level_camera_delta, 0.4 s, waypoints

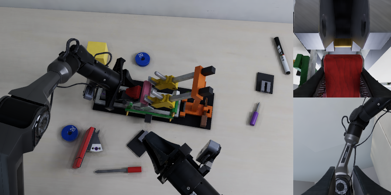R 10 664 193, -67 -3 74, -23 96 -18, 21. L -48 894 413, 66 74 -12, 18 0 98, 40. Camera 951, 0 91 41, 100 0 0

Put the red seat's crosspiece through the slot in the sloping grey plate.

R500500500500500500501 L502502500500500501460
